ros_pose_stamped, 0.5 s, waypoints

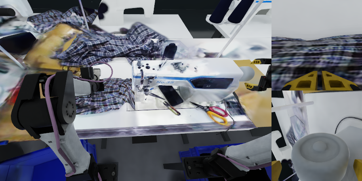R 367 -529 201, 77 9 -64, -64 3 -77, 94. L 476 281 20, 69 -1 -72, -2 -100 0, 5. Camera 20 83 596, 56 -5 -82, -6 -100 3
right_pose: {position: {x: 0.3669, y: -0.5286, z: 0.2014}, orientation: {x: -0.642, y: 0.637, z: -0.265, w: 0.335}}
right_gripper: {position: 0.0939}
left_pose: {position: {x: 0.4760, y: 0.2807, z: 0.0204}, orientation: {x: 0.928, y: -0.009, z: 0.373, w: 0.003}}
left_gripper: {position: 0.0049}

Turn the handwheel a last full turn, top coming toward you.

right_pose: {position: {x: 0.3746, y: -0.5214, z: 0.1766}, orientation: {x: -0.686, y: 0.690, z: -0.118, w: 0.199}}
right_gripper: {position: 0.0941}
left_pose: {position: {x: 0.5024, y: 0.2795, z: 0.0166}, orientation: {x: 0.926, y: -0.006, z: 0.378, w: 0.002}}
left_gripper: {position: 0.0047}
